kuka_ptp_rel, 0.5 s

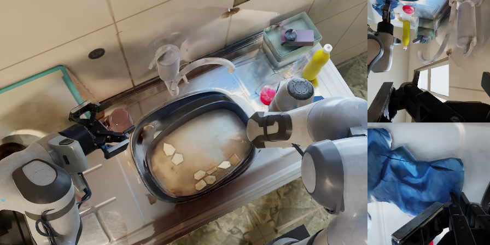R joints -21 17 -1 -149 3 166 -28, 399 -408 43, 0 0 -100, -6 100 0, 9. L joints -9 -13 5 -136 -75 123 112, 518 32 415, 28 -84 -47, 95 32 -1, 85. Camera 182 28 1303, 27 -13 -95, -44 -90 0

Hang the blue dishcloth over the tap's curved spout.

R: PTP_REL {A1 -1.44, A2 -15.99, A3 -2.61, A4 1.50, A5 -0.91, A6 -15.80, A7 -3.03}
R: GRIP(0.0)
L: GRIP(84.5)
